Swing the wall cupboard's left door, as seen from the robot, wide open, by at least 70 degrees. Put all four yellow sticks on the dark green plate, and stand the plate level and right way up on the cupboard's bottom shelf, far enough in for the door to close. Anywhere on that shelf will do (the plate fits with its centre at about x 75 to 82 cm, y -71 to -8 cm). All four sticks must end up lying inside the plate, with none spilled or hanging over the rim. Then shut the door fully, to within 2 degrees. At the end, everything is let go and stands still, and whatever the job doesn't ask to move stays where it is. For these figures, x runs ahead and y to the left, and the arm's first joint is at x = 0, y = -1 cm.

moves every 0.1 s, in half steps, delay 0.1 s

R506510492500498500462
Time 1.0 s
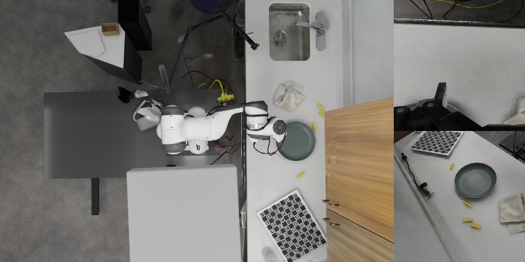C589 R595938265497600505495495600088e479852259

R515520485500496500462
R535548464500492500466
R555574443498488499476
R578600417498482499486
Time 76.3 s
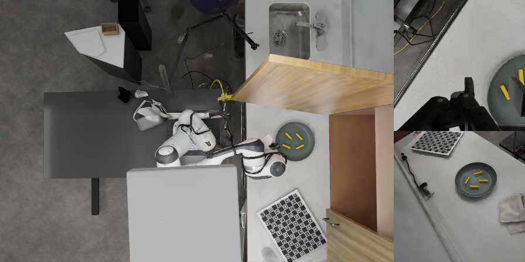C589 R598923234507597523580481557040e474869214

R620670461507492479500
R612674464504490475500
R605678467503488472500
R595676478501488471500
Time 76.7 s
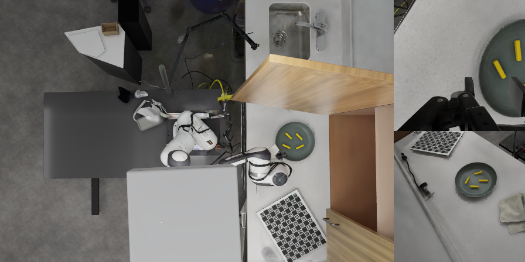C589 R616945223518595526578470554040e484869210

R589674490501486471500
R574658509501486476500
R564642524500486482500
R551616540500488487500
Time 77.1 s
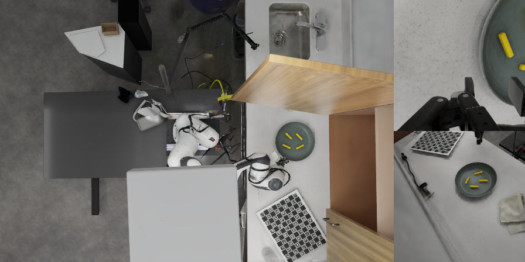C589 R628969215530592527574460554040e495872202

R544598546500488491500
R535570545499488493500
R529552544498490495500
R522534541500490496500
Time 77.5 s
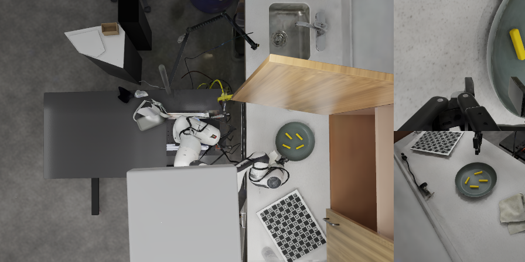C589 R633981216533590528571457556040e504875198

R514524539499492497500
R510518537499492497500
R510516537499492497500
R510516537499492497500
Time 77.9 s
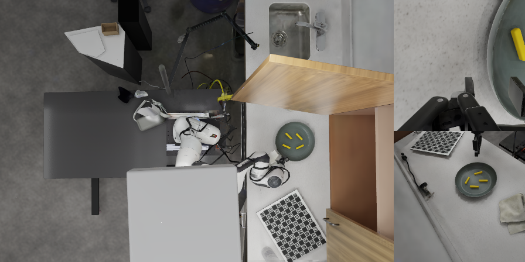C589 R634983216533590528571457556040e506876198

R509516539501492498500
R506516535501494498500
R504512527
R499506515
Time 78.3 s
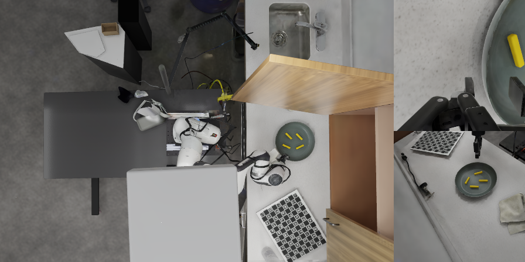C589 R635985220533590528568457559040e508876198

R496502507
R496500500
R496498498
R496498498
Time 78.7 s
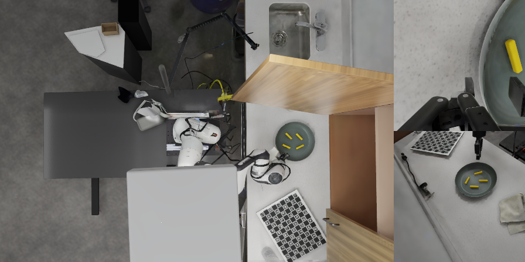C589 R635985221533590528568457559040e509876198

R496498498
hold
hold
hold
hold
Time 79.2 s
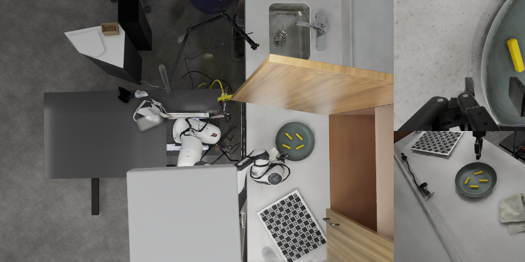C589 R635985221533590528569457558040e509876198

R501496503
R501496503
hold
hold
hold
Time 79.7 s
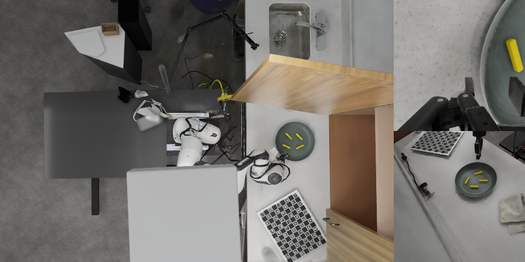C589 R635985221533590528568457559040e508876198

hold
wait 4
R506518505500500500492
R511534510500500500492
R520554517500500500495
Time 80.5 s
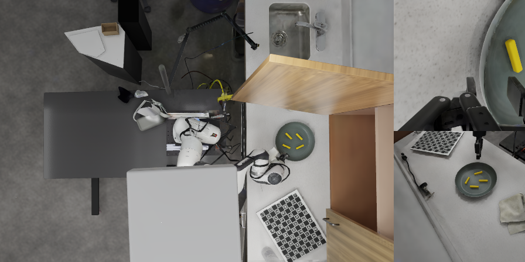C589 R635985221533590529568456558035e509876197

R529568522
R532562521
R534550513
R530530500
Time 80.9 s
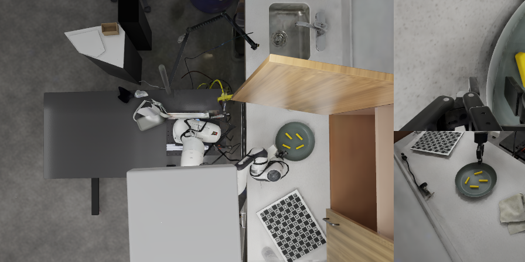C589 R636994225532590530568456559032e514879196

R527516492
R521506486498502499468
R519500485496502498468
R516500486496502498472
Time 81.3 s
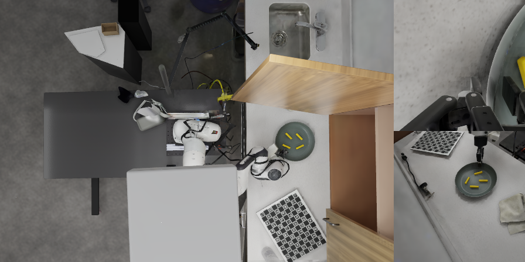C589 R637996226532590530568456558023e517880195

R515500488498502499483
R515502488498502499493
R515502488498502499495
R515502488498502499495
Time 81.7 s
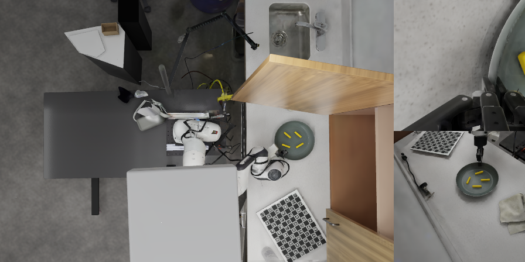C589 R637996226532590530568456558006e517880195

R515500490498502499495
R515500492
R514500496
R510500498
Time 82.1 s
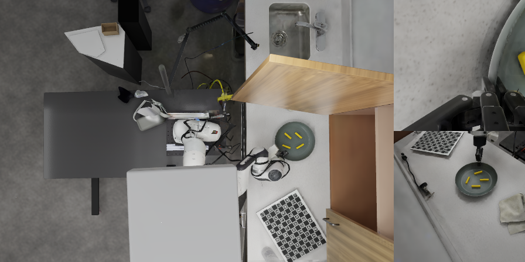C589 R638996225533590529568456558006e517880195

R505500498
hold
hold
hold
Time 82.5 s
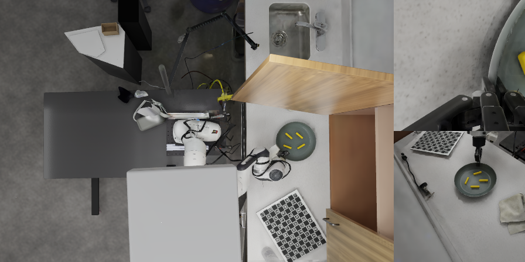C589 R639996225533590529568456558006e518880195

hold
R497492501
R497482501
R494456499
R490430497
R475396491
R457376487
R429354481498502504495
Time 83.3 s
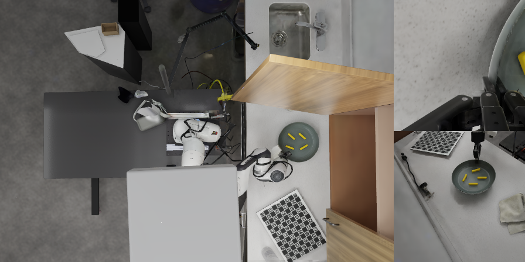C589 R641986224535589529568455557006e513878196

R406344478498502504495
R381340476498506504495
R369344479500510504495
R362346487503518504495
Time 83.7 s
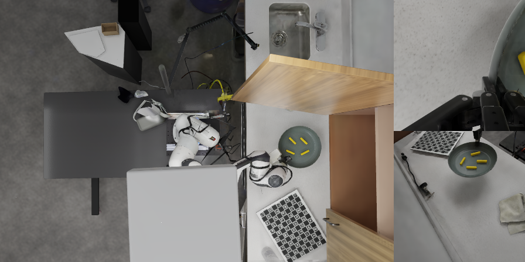C589 R629959216536590524572456554006e490874203

R361346495505524503495
R363344507505536503495
R366344518508542502495
R375342532508554502495
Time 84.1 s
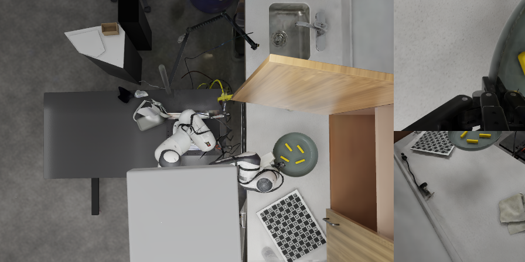C589 R612933211541590517580456540006e467874215

R384342541507562504495
R400340549504572505495
R416338553503578506495
R443336553505584507495
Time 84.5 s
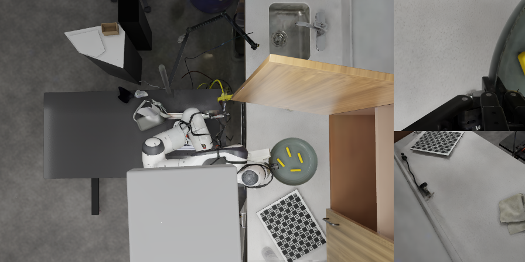C589 R600908214547588505587453513006e453877226

R468332553504586509495
R505336546505584512495
R539338538504580514495
R585360524505560516495
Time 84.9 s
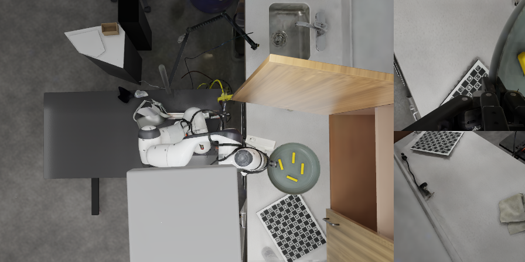C589 R593879220549586487582449474006e453872239

R621378511503542520495
R659416489503506520495
R684444472502478522495
R701478461500450521495
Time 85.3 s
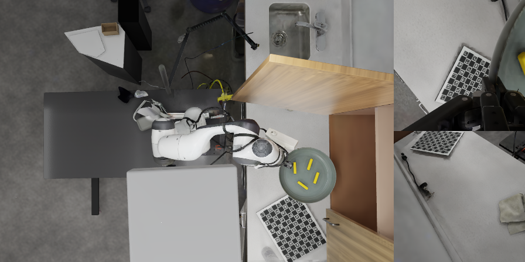C589 R609856219546587480577450460006e474856245

R711498455498434517495
R702510459498432512495
R690516469495436509495
R668514482494448508495
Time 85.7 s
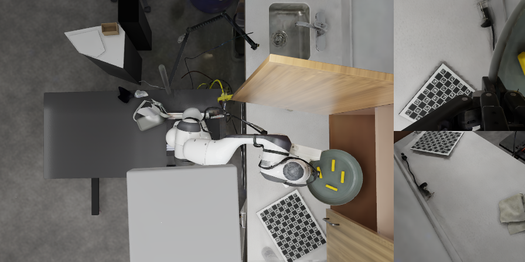C589 R635856210546589496587454484006e500849245

R654514490492456507495
R636514499489466508495
R622520503488472510495
R607528507490478511495
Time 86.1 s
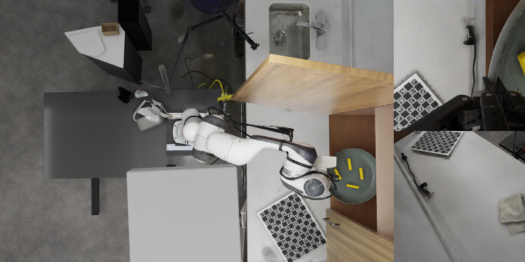C589 R652856207548588504588452498006e521849249

R598538502490482511495
R587548498492484511495
R577554495494486511495
R564558498496490512495
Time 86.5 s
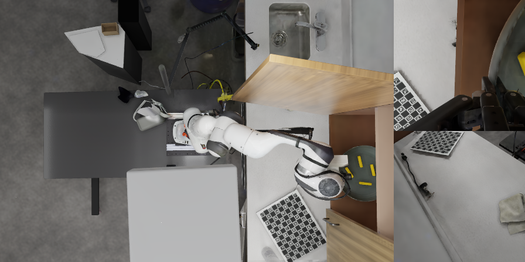C589 R664856207548588504588452505006e538854253

R553560498499492511495
R539558503500492509495
R529554504503492508495
R522552505503492506495
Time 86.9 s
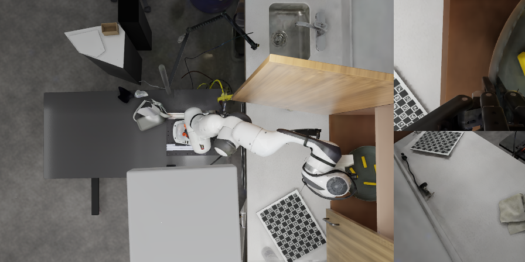C589 R671860206546589502589454508006e546857254

R520548504503492506495
R520550506504492505495
R520552504504494505495
R520554504504494505495
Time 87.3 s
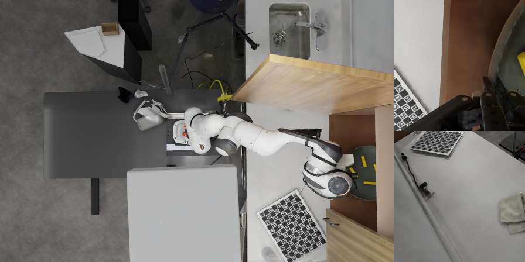C589 R671861206545589502589455508006e547858254

R518554505506494505495
R517552507506494505495
R514548507504492505495
R514546507504492505495
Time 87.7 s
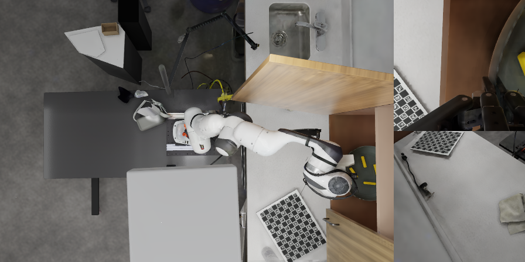C589 R672863206545589502589455508006e547858254

R514544507504492505495
R514544507504494505495
R513540505505494503495
R511526501
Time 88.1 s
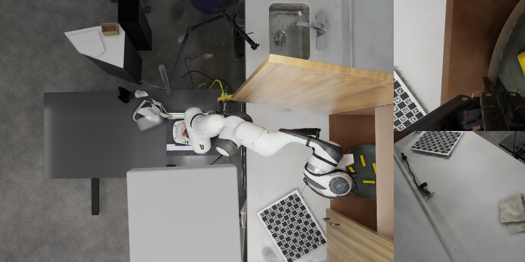C589 R673866207544590503589456509006e547858254

R505512498
R498504499
R497504501
R497504501
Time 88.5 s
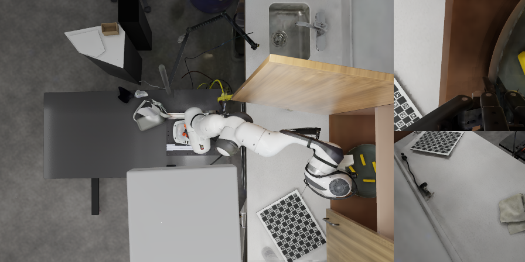C589 R674868207544590505589456510006e548858254

R497504501
R497504501
R497504501
R497504501
R497504501
R497504501
R497504501
R497504501
R497504501
R497504501
R497504501
R497504501
R497500501501500503521
R497498501501500503521
R497496501499500502519
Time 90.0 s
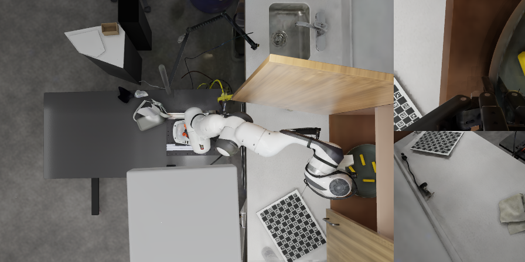C589 R674868207544590506589456510012e548858254

R499490497498502499509
R496480498
R493470496497502496500
R481448497499502493500
R468424497499502488500
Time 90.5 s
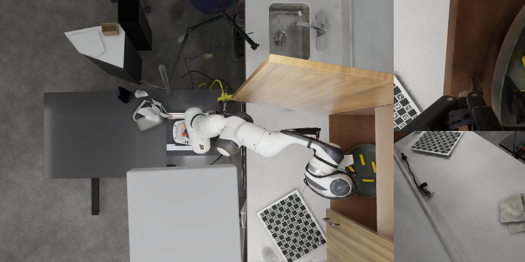C589 R674869207543590506590457510027e547858253

R439398504502504488500
R414382514502506488500
R376380539507510495500
R345386559511512501500
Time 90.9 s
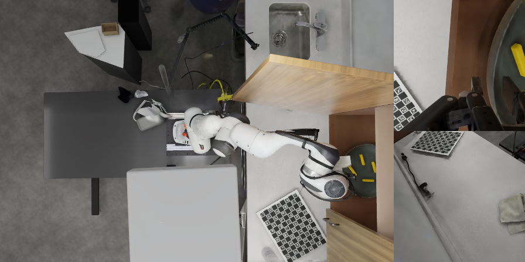C589 R667858207547588504588453509027e541855253

R321400573514514507500
R311412580517516511500
R307426584519516512500
R307432584517516511500
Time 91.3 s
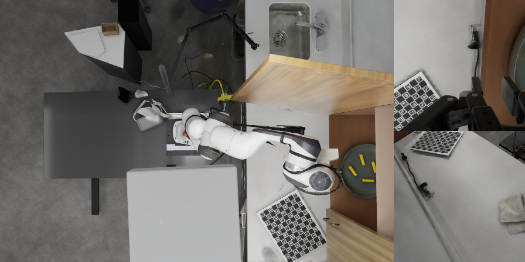C589 R639842217541591504591459501027e521849250

R309440580515514510474
R310442579511514508474
R310448574510512507478
R309452571506510505488
